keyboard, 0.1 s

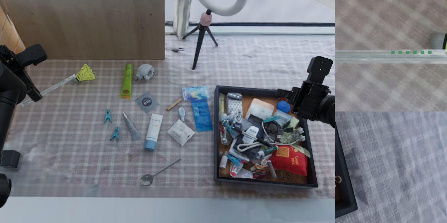R 457 781 429, 19 83 53, 94 0 -34, 50. L -457 783 423, -8 99 11, 59 13 -80, 11. Camera 863, 1 91 42, 100 -2 0

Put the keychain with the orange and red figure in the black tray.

R> f1 x42 L> x11
